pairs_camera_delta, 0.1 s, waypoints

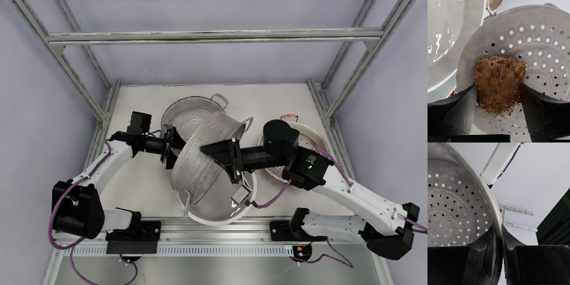R -23 23 600, -98 15 10, -14 -32 -94, 9. L -87 50 806, 95 17 27, 29 -80 -53, 65. Camera 953, -2 -51 -86

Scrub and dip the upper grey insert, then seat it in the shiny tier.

R: position x=+0 y=+0 z=-1 rotation rx=-0.5 ry=+0.4 rz=+0.0 grip=-9 | L: position x=+49 y=-22 z=-1 rotation rx=+1.9 ry=-0.7 rz=-3.0 grip=-40
